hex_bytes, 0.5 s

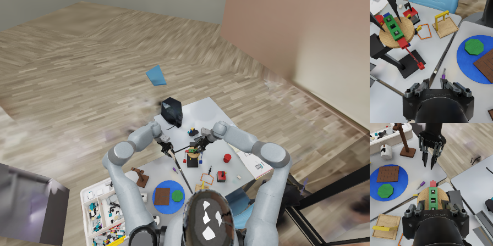R 82 1055 619, -48 88 3, 6 0 100, 44. L -77 1125 613, 38 91 -16, -57 10 -81, 29. Camera 1292, 1 77 64, 100 -1 0

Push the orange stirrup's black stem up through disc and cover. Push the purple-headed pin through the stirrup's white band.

78B7E66377A881484AC38800800800800800800B83
